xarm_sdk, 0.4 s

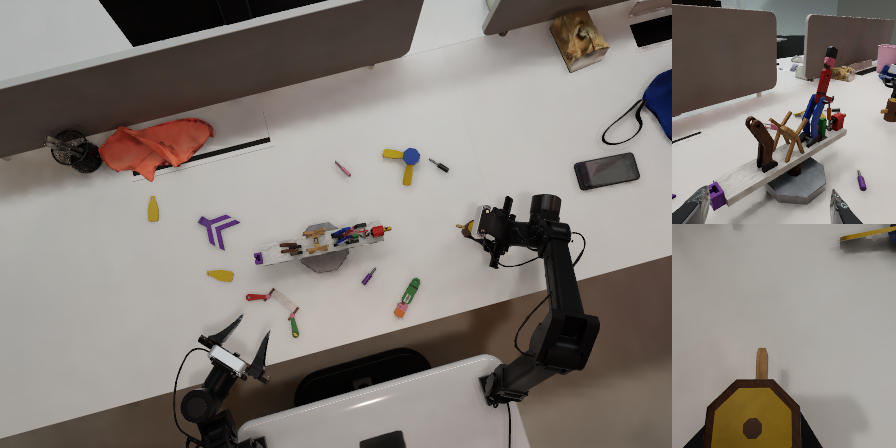R 379 -352 70, 35 58 -73, 86 -51 2, 36. L 287 205 210, 70 -72 -3, -72 -70 1, 64. Camera 277 27 1353, 16 -4 -99, -26 -97 0
right.set_servo_cartesian([379.5, -352.4, 70.0, 178.8, -42.9, 60.4])
right.set_gripper_position(348)
left.set_servo_cartesian([286.7, 205.1, 209.9, 167.3, -88.1, -33.0])
left.set_gripper_position(624)

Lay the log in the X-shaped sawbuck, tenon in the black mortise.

right.set_servo_cartesian([373.5, -273.1, 61.9, 168.2, -22.3, 93.4])
right.set_gripper_position(0)
left.set_servo_cartesian([286.8, 205.1, 209.8, 169.0, -88.1, -34.7])
left.set_gripper_position(637)
